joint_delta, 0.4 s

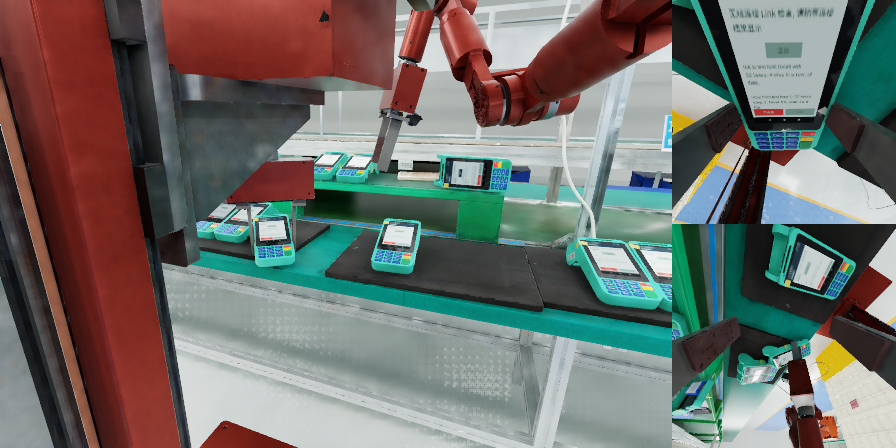R joints 164 -107 -104 -60 31 131 109, 377 -60 193, -10 23 -97, -93 -38 1, 93. L joints -109 -102 164 -111 -17 127 -118, 257 122 32, 2 1 -100, 56 -83 0, 72. Camera -317 -246 284, 88 36 -30, 38 -93 0

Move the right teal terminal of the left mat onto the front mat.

R501499500498499498500501 L492481491486491534496483
